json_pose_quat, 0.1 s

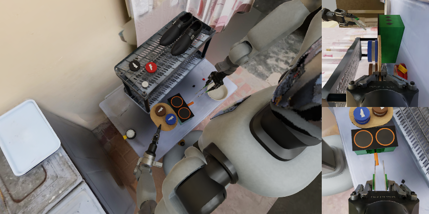R 263 -242 204, 9 27 -96, 97 -26 2, 37. L 276 112 80, 54 -84 0, 0 0 -100, 6. Camera 88 256 1091, 27 -21 -94, -62 -79 0
{"right": {"position": [0.263, -0.242, 0.204], "rotation": [0.080, -0.784, -0.604, -0.117], "gripper": 0.037}, "left": {"position": [0.276, 0.112, 0.080], "rotation": [0.198, -0.199, 0.678, -0.679], "gripper": 0.006}}

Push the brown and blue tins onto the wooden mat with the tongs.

{"right": {"position": [0.247, -0.252, 0.204], "rotation": [0.095, -0.789, -0.594, -0.124], "gripper": 0.035}, "left": {"rotation": [0.198, -0.198, 0.678, -0.680], "gripper": 0.000}}
